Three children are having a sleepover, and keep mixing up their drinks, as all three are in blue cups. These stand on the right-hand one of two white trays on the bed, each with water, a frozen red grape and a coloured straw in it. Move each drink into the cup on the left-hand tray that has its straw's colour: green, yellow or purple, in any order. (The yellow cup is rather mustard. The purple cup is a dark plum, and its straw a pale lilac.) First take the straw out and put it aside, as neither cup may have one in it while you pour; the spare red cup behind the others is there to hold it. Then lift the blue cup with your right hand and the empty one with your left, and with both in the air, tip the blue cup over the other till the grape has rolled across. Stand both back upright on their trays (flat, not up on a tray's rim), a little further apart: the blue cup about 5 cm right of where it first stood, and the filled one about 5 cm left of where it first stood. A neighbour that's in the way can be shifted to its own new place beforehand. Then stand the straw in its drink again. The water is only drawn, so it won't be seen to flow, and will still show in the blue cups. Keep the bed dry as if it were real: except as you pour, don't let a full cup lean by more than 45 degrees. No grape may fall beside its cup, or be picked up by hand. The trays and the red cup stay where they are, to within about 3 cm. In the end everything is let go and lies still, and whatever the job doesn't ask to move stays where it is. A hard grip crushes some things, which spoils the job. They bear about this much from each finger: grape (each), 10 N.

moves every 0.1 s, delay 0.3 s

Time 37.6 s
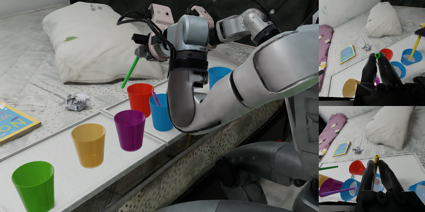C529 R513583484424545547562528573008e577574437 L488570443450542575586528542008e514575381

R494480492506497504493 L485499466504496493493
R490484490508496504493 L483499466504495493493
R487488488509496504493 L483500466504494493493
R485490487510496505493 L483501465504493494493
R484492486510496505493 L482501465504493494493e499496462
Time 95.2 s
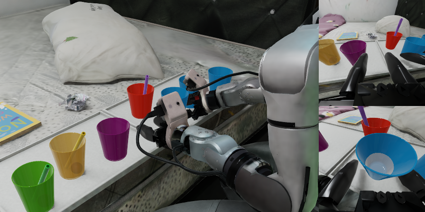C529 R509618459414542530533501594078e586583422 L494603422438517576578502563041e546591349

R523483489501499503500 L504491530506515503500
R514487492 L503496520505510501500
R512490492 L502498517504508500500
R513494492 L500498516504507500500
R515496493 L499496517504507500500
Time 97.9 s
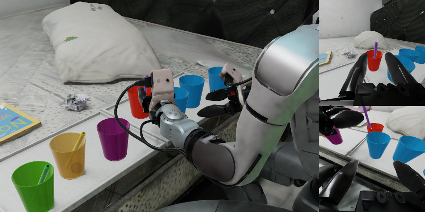C529 R529611452413539530533500595078e606584412 L494594449469497595595503531041e531590367

L494505520498500500493
L496506512
L499505505498500500468
L499502502499500501469
L500500501500500501483
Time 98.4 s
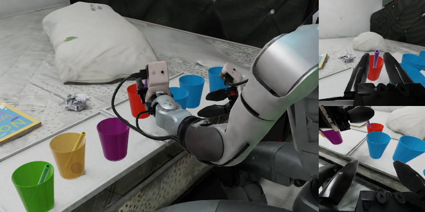C529 R529611452413539530533500595078e606584412 L492594458469496595595501531032e528587375

L500500501500500501494
L501500501500501501494
L501500501499501501494
L502493500499499501494
L503485500500496501494
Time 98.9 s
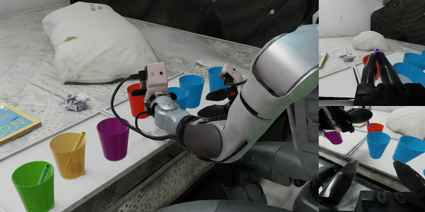C529 R529611452413539530533500595078e606584412 L491595458469497595595501532008e528586377

L505473499501493502494
L506467498500490502494
L508461498500490503494
L508460498500491502494
L505465491500491502494
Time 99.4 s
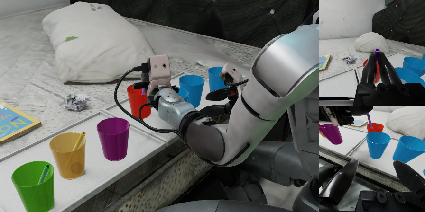C529 R529611452413539530533500595078e606584412 L492588458463496593593503537008e529587375

L503469484499491502494
L497477473500490502494
L494485466500489502494
L490492462500489502494
L488494460500488502494
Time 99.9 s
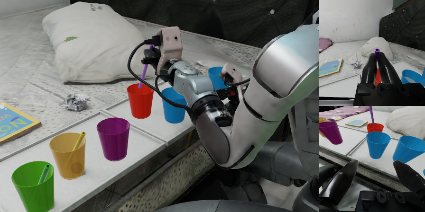C529 R529611452413539530533500595078e606584412 L494572455451494587587505550008e532588374

L488497460501488502494
L488498460501488503494
L488500460500488503494
L488499462501489503494
L492499474501492502494
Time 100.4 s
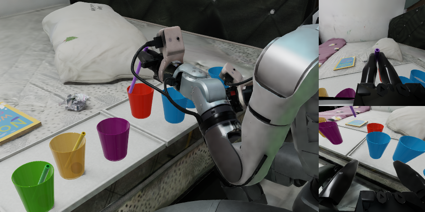C529 R529611452413539530533500595078e606584412 L490569439437492577577507563008e535591366

L493500477501493502494
L493501478500494502494
L493503477499494501494
L495502481500495501494e510501492
L497502488500497500494e509501496
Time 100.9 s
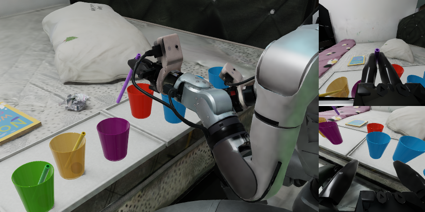C529 R529611452413539530533500595078e606584412 L486569426428489568568509573008e538592359

L497503490499497501494
L498503491
L498505490
L498504490499498500494
L499504490
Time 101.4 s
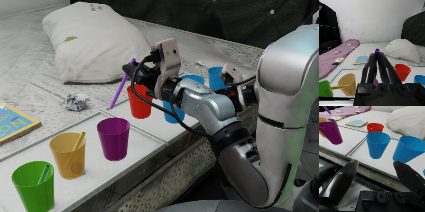C529 R529611452413539530533500595078e606584412 L484569420424488564563509577008e541592356

L499504490500498500494
L500504493
L500504496
L500504498
L500505498
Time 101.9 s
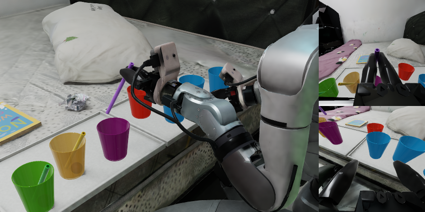C529 R529611452413539530533500595078e606584412 L483569416422487561561510579008e542592353

L501506499
L501505499
L501504500
L501502500
hold
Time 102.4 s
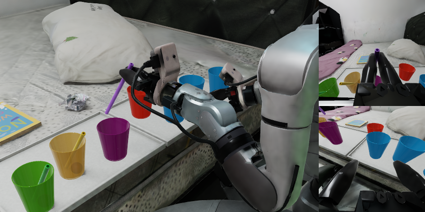C529 R529611452413539530533500595078e606584412 L483569415422487561560510579008e542592353

hold
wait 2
L500508500
L500515500499500500494
L500526501
L500533501
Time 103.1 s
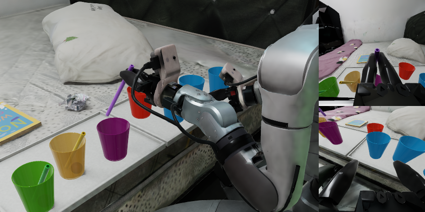C529 R529611452413539530533500595078e606584412 L483570415422488561560510579008e543592352

L499537500499500500494
L499537500
L500532500
L500529500
L500520500
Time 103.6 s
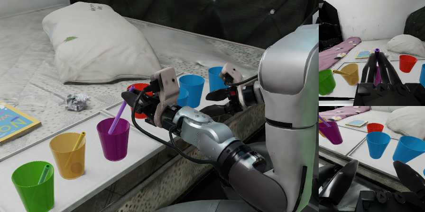C529 R529611452413539530533500595078e606584412 L483584415422490562561510578008e545592350

L500515500
L500512500498499499530
L500510500498499498530
L500503500499500500521
hold
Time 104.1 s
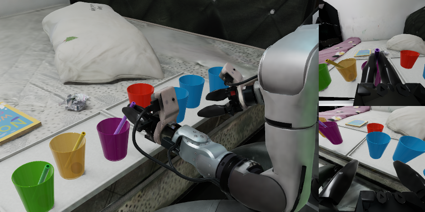C529 R529611452413539530533500595078e606584412 L483592415423488562561510578011e545592351

hold
hold
hold
L505499496500500499500
L509499492499500497500
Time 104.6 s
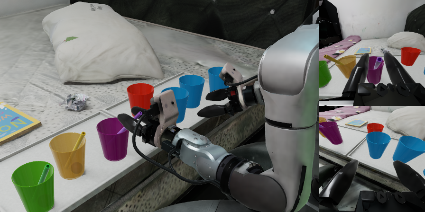C529 R529611452413539530533500595078e606584412 L483594415422490562561510578036e546592351

L516498488499500494500
L518498488499500492500
L517498488500500492500
L513500491500500491533
L510504493500500491533
L508506495499500491520
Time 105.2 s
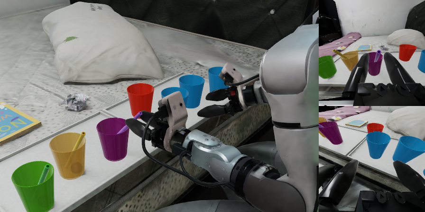C529 R529611452413539530533500595078e606584412 L488595410421496562561509579036e551590346

L505504498500501494500
L505503498500501496510
L506503496500500496510
L508503495500500496505
L508503495500500496500
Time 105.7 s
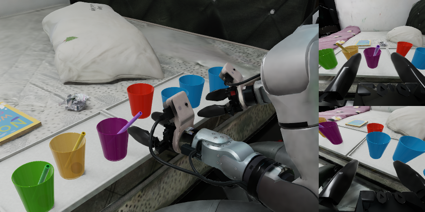C529 R529611452413539530533500595078e606584412 L492596408421505562562504579071e555589343

L506502496500500496500
L504502498
L502501499
L502501500
L502501500
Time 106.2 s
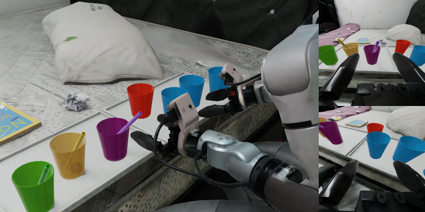C529 R529611452413539530533500595078e606584412 L494597406422508562562502578078e557588341

L501501499
L501501499
hold
hold
hold
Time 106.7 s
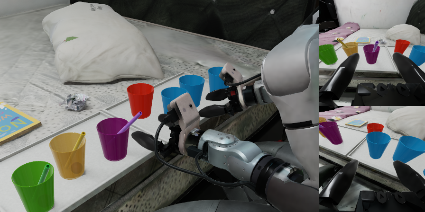C529 R529611452413539530533500595078e606584412 L494597406422509562562501578078e557587341

hold
hold
hold
hold
hold
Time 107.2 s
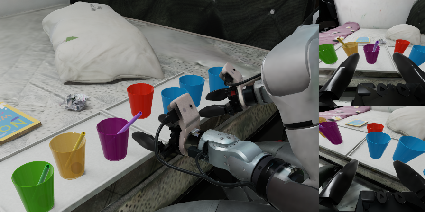C529 R529611452413539530533500595078e606584412 L495597406422510562562501578078e557587341

hold
hold
hold
hold
hold
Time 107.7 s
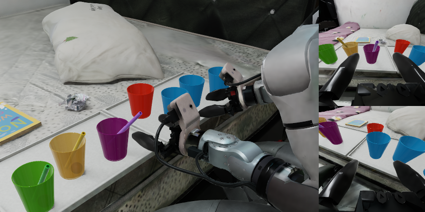C529 R529611452413539530533500595078e606584412 L495597406422510562562501578078e557587341

done
